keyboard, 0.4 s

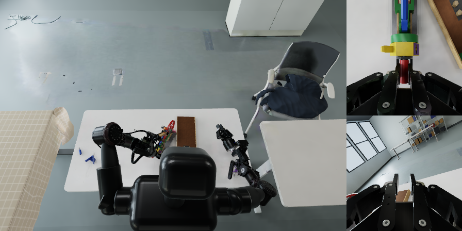R 318 1097 627, -36 0 93, 81 50 31, 24. L -101 1152 458, 12 96 24, 89 0 -46, 16. Camera 1267, 1 84 54, 100 -2 0

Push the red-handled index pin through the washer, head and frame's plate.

R> x1 L> a1 w1 x16
